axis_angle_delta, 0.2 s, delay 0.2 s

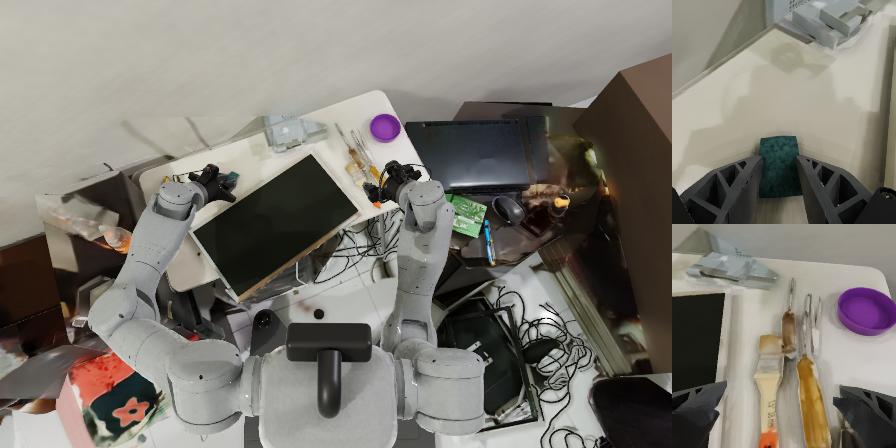R 542 -127 114, 62 37 -69, 51 -86 -1, 78. L 581 304 14, 63 -36 -69, -50 -87 0, 22. Camera -19 -9 1272, 35 0 -94, 1 -100 0

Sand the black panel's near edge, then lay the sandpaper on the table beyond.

right position: -0.1 -0.3 0.0; rotation: 0.10 -0.16 -0.98 0.7; gripper: 7.9
left position: 0.1 0.0 -0.2; rotation: -0.43 -0.60 -0.67 0.7; gripper: 4.8
